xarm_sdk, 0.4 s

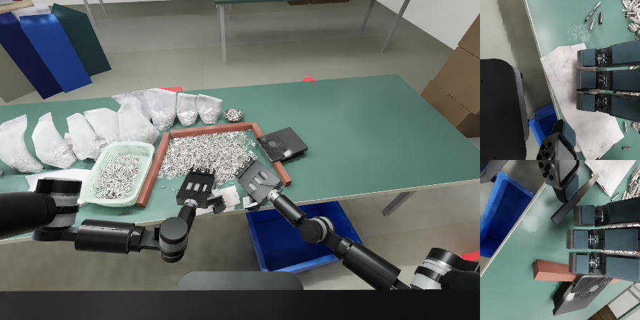R 508 -62 43, 18 -36 -91, -98 -3 -19, 10, tips -111 -72 125, -92 -89 114, -64 -102 117, -43 -122 111. L 465 98 24, -22 -6 -97, 83 50 -22, 30, tips -111 68 130, -100 102 127, -76 120 124, -53 139 120. Base. Camera 43 0 808, 63 0 -77, 0 -100 0
right.set_servo_cartesian([507.7, -61.6, 43.2, -168.5, -21.1, -92.5])
right.set_gripper_position(71)
right.move_thumb(-110.5, -71.9, 125.0)
right.move_index(-92.2, -89.2, 114.4)
right.move_middle(-64.0, -101.7, 116.6)
right.move_ring(-42.9, -121.5, 111.5)
left.set_servo_cartesian([465.4, 98.0, 24.3, -167.0, -3.5, 120.2])
left.set_gripper_position(222)
left.move_thumb(-111.2, 67.6, 129.6)
left.move_index(-100.0, 101.8, 127.4)
left.move_middle(-76.2, 119.8, 124.3)
left.move_ring(-53.4, 138.8, 119.9)
base.move(0.0, 0.0, 0.0)

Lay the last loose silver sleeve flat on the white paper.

right.set_gripper_position(65)
right.move_thumb(-111.1, -71.6, 125.2)
right.move_index(-92.9, -90.0, 114.4)
right.move_middle(-64.3, -102.1, 116.8)
right.move_ring(-43.2, -122.0, 111.7)
left.set_servo_cartesian([434.8, 97.7, 33.2, -166.7, -3.1, 120.2])
left.set_gripper_position(499)
left.move_thumb(-111.4, 59.9, 135.0)
left.move_index(-122.5, 130.0, 135.9)
left.move_middle(-97.9, 149.2, 134.0)
left.move_ring(-73.9, 168.4, 127.8)
